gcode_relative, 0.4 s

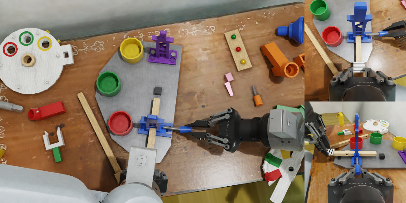R 435 -71 38, 9 84 -54, 99 -12 -1, 14. L 345 22 42, 27 -4 -96, -14 -99 0, 30. Camera 308 -7 864, 23 2 -97, 0 -100 -2

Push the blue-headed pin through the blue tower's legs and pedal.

T1 G91 G1 X0.0 Y0.0 Z0.0 A0.0 B0.0 C0.0 S0.0
T2 G91 G1 X15.1 Y-2.2 Z-0.6 A0.0 B0.0 C0.0 S0.0
